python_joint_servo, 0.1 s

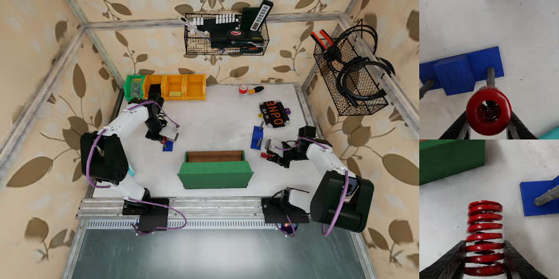R joints -15 71 35 -46 -36 -84, 213 -259 78, 25 55 -80, 94 -34 6, 30. L joints -10 97 74 -66 0 94, 301 253 117, 3 1 -100, -97 24 -2, 28. Camera -114 -4 840, 49 3 -87, 0 -100 -4
right.servo_j([-0.259, 1.238, 0.607, -0.811, -0.633, -1.460])
right.gripper.move(0.030)
left.servo_j([-0.181, 1.686, 1.286, -1.147, 0.003, 1.643])
left.gripper.move(0.028)

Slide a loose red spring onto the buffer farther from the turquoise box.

right.servo_j([-0.011, 1.384, 1.097, -1.158, -0.311, -1.394])
right.gripper.move(0.000)
left.servo_j([-0.175, 1.715, 1.227, -1.078, 0.001, 1.659])
left.gripper.move(0.000)
